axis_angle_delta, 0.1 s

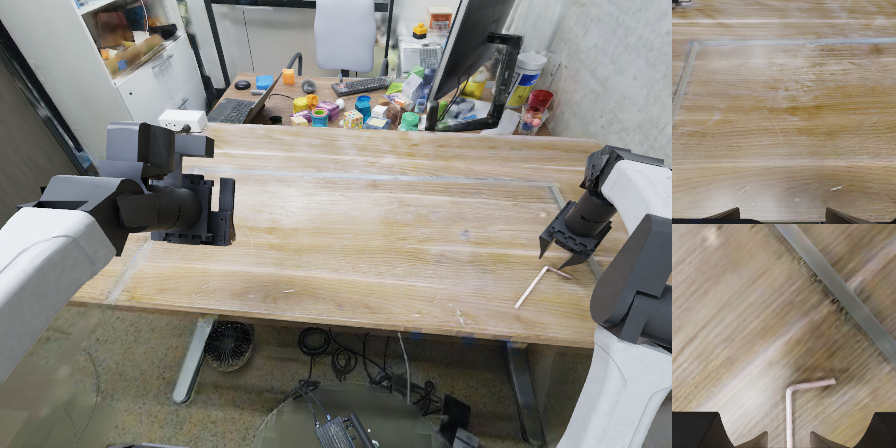R 448 -407 54, 22 -15 -97, -67 -74 -4, 36. L 335 244 202, 71 -2 -70, -2 -100 1, 73. Camera -21 -6 624, 69 7 -72, 9 -100 -1

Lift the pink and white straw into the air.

right position: -0.4 0.2 -1.6; rotation: 0.30 0.88 0.37 2.4; gripper: 3.7
left position: 0.0 0.0 0.0
